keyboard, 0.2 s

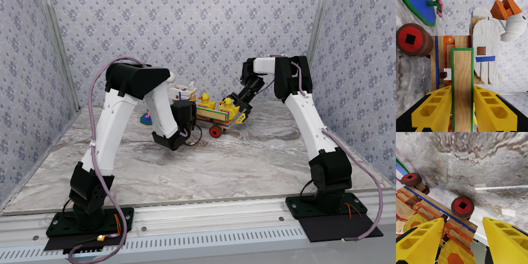R 128 447 904, -62 74 -25, 76 51 -40, 66. L -33 404 879, 10 0 100, 0 -100 0, 31. Camera 510, 0 50 87, 100 0 0

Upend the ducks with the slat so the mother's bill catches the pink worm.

R> x1 L> x31
